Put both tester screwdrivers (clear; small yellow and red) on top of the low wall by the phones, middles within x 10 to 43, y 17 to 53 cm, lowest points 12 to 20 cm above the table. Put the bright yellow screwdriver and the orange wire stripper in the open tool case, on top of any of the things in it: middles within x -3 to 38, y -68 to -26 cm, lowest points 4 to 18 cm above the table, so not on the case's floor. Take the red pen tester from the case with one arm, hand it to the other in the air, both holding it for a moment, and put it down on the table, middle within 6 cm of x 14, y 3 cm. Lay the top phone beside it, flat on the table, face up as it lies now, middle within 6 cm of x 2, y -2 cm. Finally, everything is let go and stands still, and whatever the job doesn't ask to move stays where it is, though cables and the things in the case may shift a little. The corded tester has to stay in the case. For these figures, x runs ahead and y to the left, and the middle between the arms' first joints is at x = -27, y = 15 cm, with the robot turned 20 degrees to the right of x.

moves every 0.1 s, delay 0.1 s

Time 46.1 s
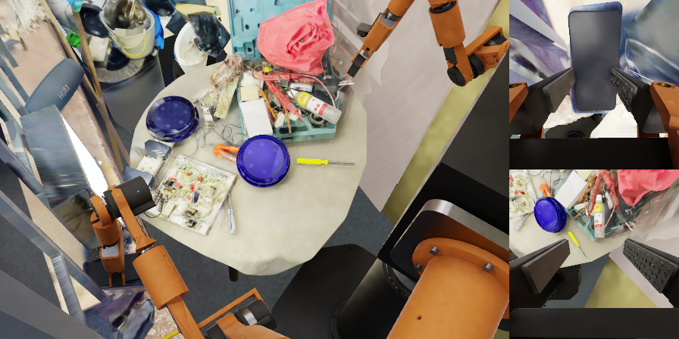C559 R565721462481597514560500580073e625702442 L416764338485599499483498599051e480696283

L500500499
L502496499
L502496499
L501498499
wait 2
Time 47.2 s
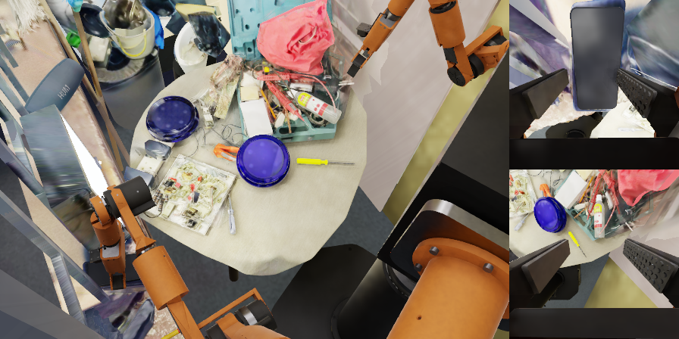C559 R565721462481597514560500580073e625702442 L417764338486599499483499599068e480696283

L500501502
L500501502
L499501502
L499501502e493497499
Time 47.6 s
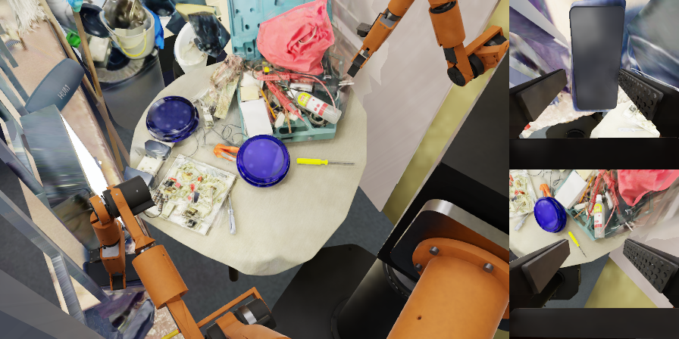C559 R565721462481597514560500580073e625702442 L417764338487599499483499599070e480696283

L499501502e493497498
L499501502
hold
hold
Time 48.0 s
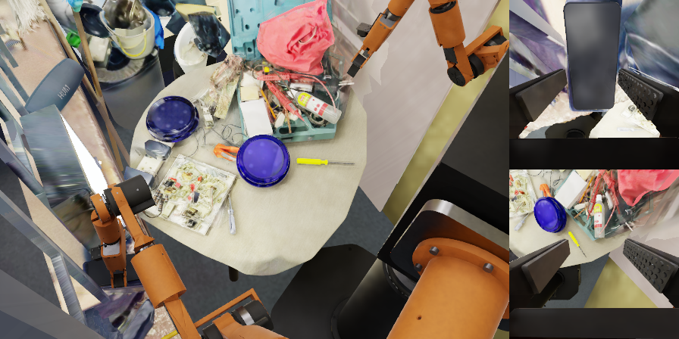C559 R565721462481597514560500580073e625702442 L417765339487599499483499599070e479695283

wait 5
L500501501
hold
L500502500
L500502500
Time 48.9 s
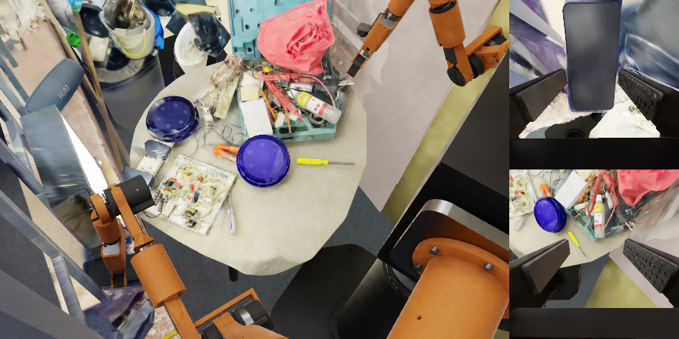C559 R565721462481597514560500580073e625702442 L417765339487599499483499599070e479695283

L500502500
L500502500
hold
L500502500
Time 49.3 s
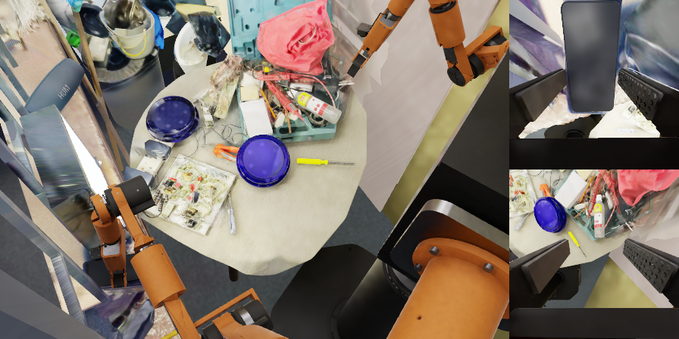C559 R565721462481597514560500580073e625702442 L417766339487599499483499599070e479695283

L500502500e495498498
L500502500e495498498
L499502499
hold
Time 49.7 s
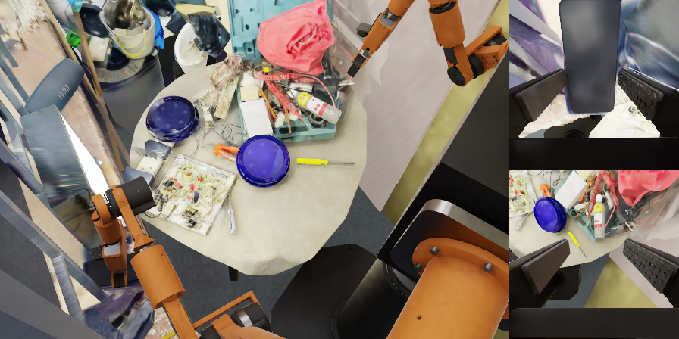C559 R565721462481597514560500580073e625702442 L417766340487599499483499599070e478695283

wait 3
L501501500
L501502500
L500502499
hold
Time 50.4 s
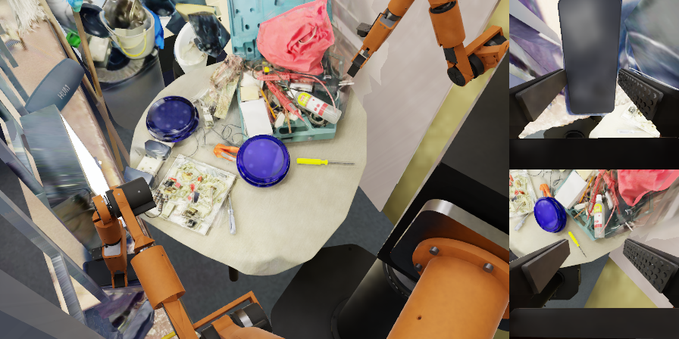C559 R565721462481597514560500580073e625702442 L417767340487599499483499599070e478695282

hold
L500500500499500500483
L500500500499500500483
L500500500500500500487
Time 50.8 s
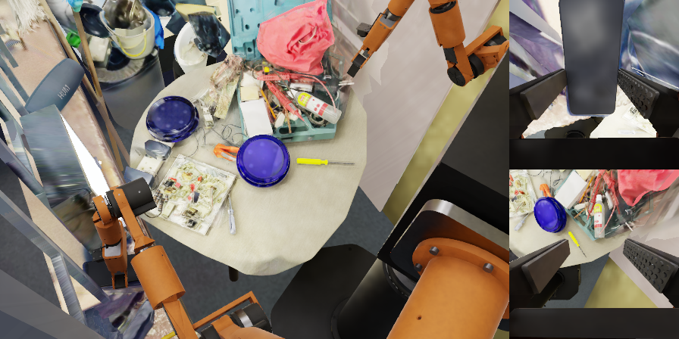C559 R565721462481597514560500580073e625702442 L417767339487599498483500599067e478695282

L500500500500500500487
L500500500500500500487
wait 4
L500491501
L500482500
L506472500500508500490
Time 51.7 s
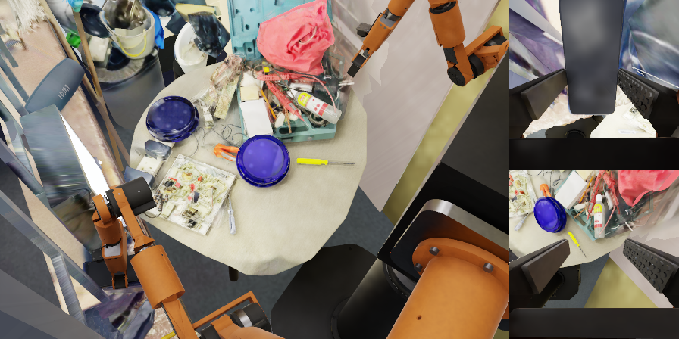C559 R565721462481597514560500580073e625702442 L417766339487599498483500599067e478695282

L512464500500516500490
L523460499500518500490
L533459498500519500490
L521477499500511499490
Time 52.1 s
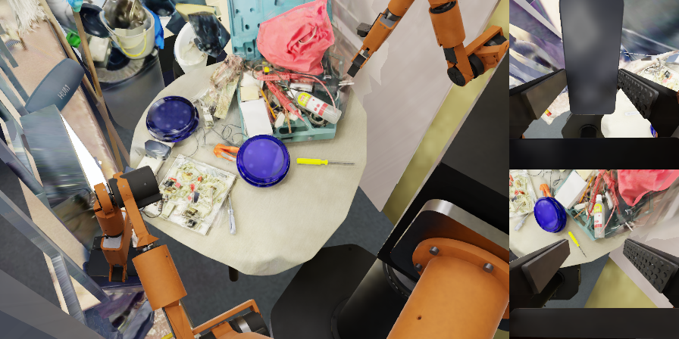C559 R565721462481597514560500580073e625702442 L424750339487599501505500600067e477695280

L505495499
hold
hold
hold
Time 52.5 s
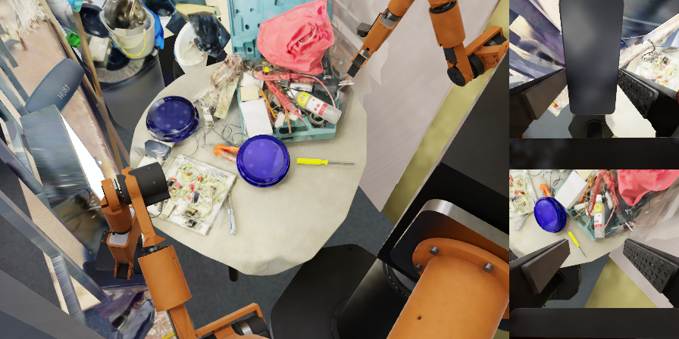C559 R565721462481597514560500580073e625702442 L428746339488599502511500599067e478696280

L505505504500503500490e503502501
L517518516499511500490e509504504
L534535530497521499490e516507508
L553549541497529498490e523509512
L571558549498536497490e530510514
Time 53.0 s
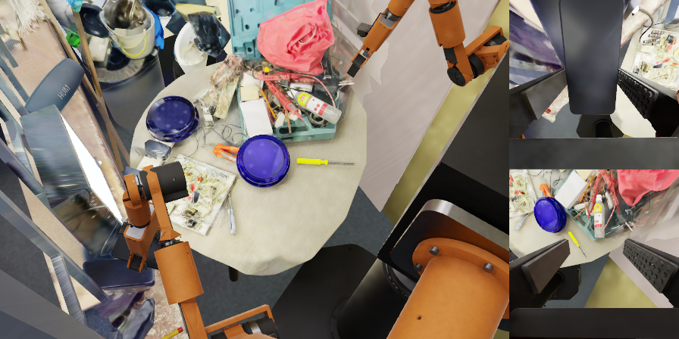C559 R565721462481597514560500580073e625702442 L438756347489599502534502594067e483698282

L586562551498542497490e535510516
L594560548499544498490e537509517
L603555545501544498490e539508516
L604548539502543499490e538506514
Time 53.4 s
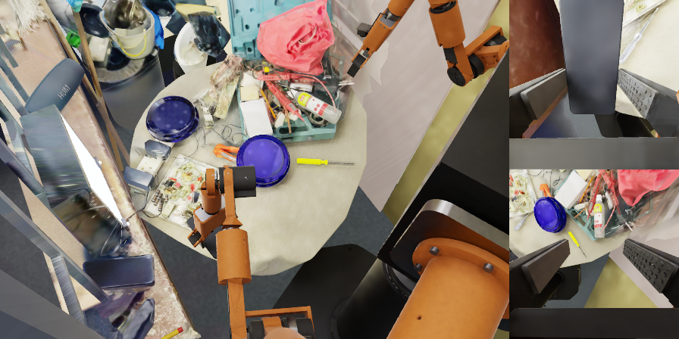C559 R565721462481597514560500580073e625702442 L475783368494600505584502555067e497702288

L597539531503539499490e534503513
L582529522504532499490e529502509
L564519517504524500490e523501507
L536510508502514500490e513500504
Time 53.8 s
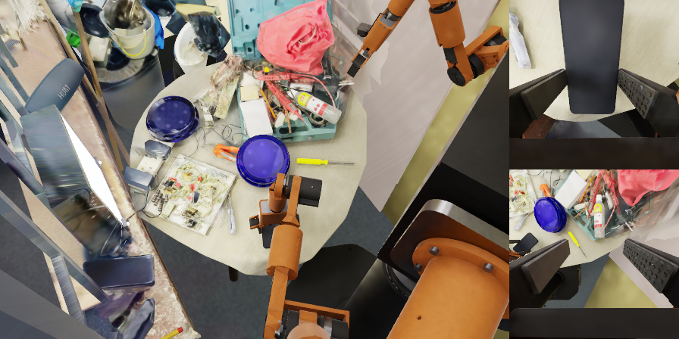C559 R565721462481597514560500580073e625702442 L513798379500599512600499504067e510703293

L513503503501505500490e505500502
L502500501
hold
hold
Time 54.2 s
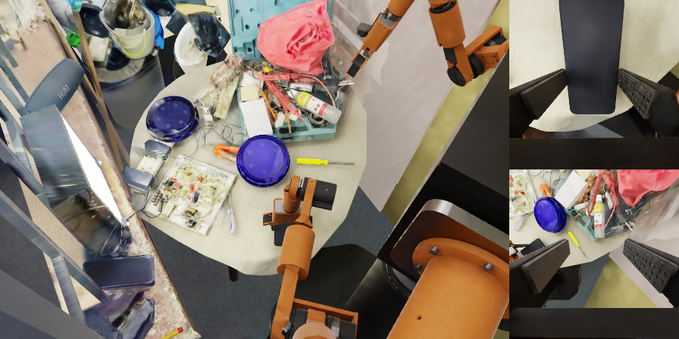C559 R565721462481597514560500580073e625702442 L519799381501599513600500495067e513704294

hold
L501504500
L501508500
L501508501
L500508500e511500503
L500508500e512500503
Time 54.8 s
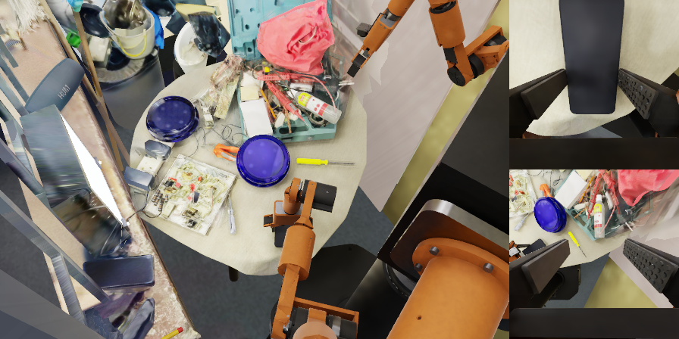C559 R565721462481597514560500580073e625702442 L519802381501599513600500495067e514703294

L501509500
L501507500
L500504501
L500501501499500499514
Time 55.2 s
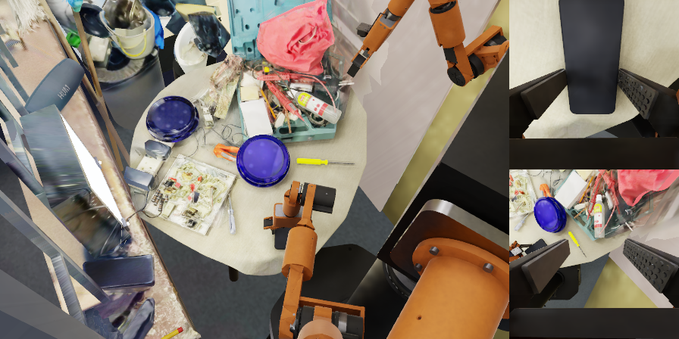C559 R565721462481597514560500580073e625702442 L520806381501599513600500495067e516703295

L500500500499500500506
L500500500500500500505
hold
hold
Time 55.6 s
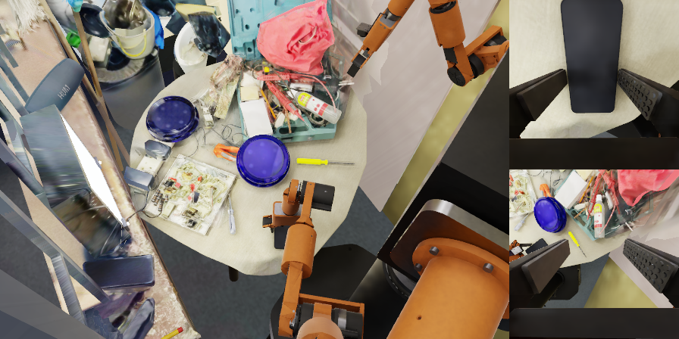C559 R565721462481597514560500580073e625702442 L520805382501599513600499495069e516703296

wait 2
L500489500
L500478500
L496471508505493500480
L493466516510487500480e512509483
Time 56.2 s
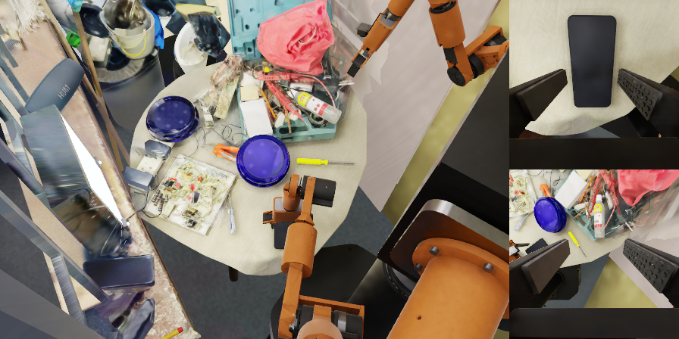C559 R565721462481597514560500580073e625702442 L520798383501599515600499497068e516704294

L496480510506492500484e510505490
L500497500
hold
hold
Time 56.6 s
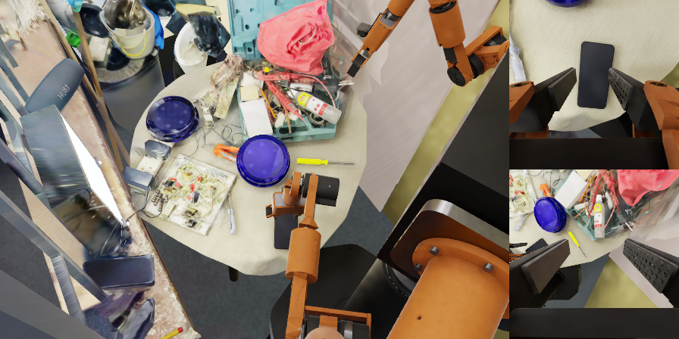C559 R565721462481597514560500580073e625702442 L518791387500597523600499506047e518705291

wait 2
L477506504500501501500e485496506
L424513513e452484518
L382508521501498501500e430470527
L401498517502496500500e444471522
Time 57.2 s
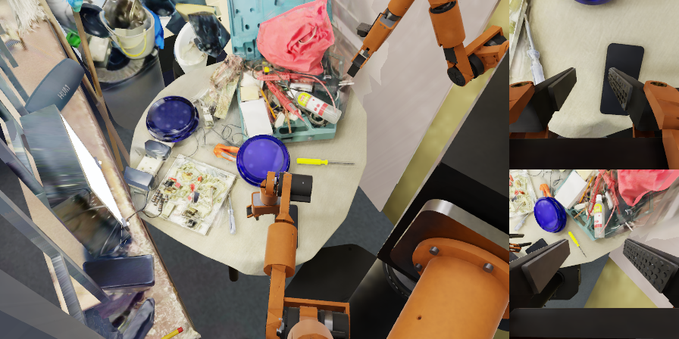C559 R565721462481597514560500580073e625702442 L498796389500598522600499506047e508702294

L455494509502498500500e476487509
L491497503
hold
hold
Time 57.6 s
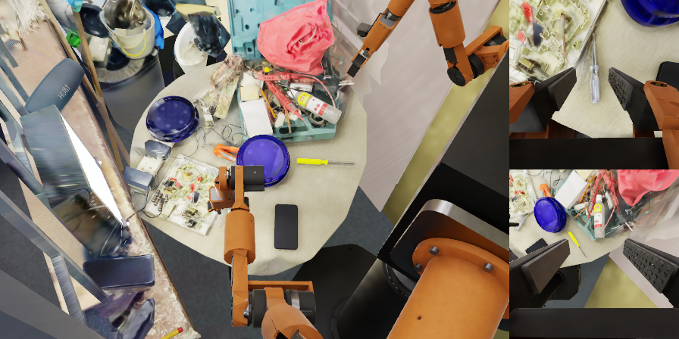C559 R565721462481597514560500580073e625702442 L478794393498597524600500509047e495696299

hold
L502502497499500500500
L503504493498499500500
L503505492498499500500
L503506492497499500500e492498499
L503507493e491496501
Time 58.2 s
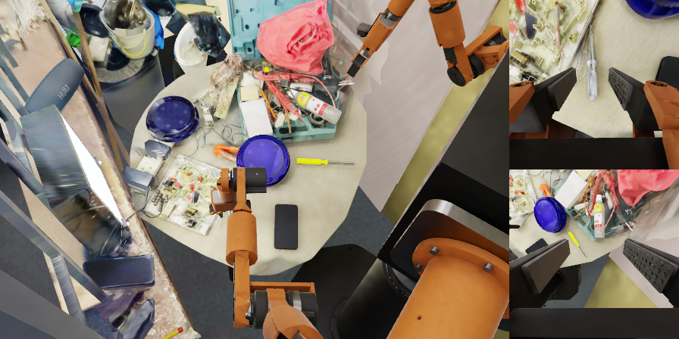C559 R565721462481597514560500580073e625702442 L481796391499598521600499510047e496696299

L502507493497500500500
L501508494497499500500
L501509497498499500500
L501510499
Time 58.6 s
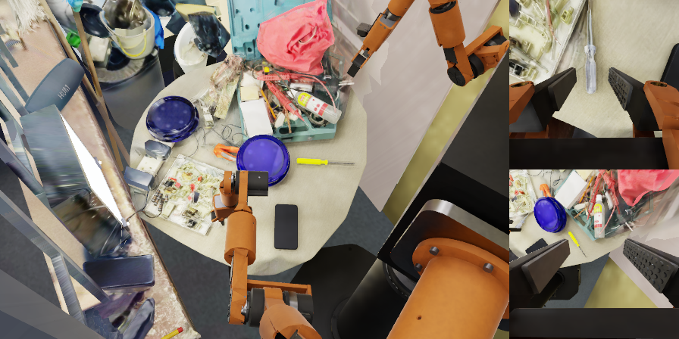C559 R565721462481597514560500580073e625702442 L481800387498599517599500511047e494695300

L500510501
L500507500
L500503500
L500502500500500500495
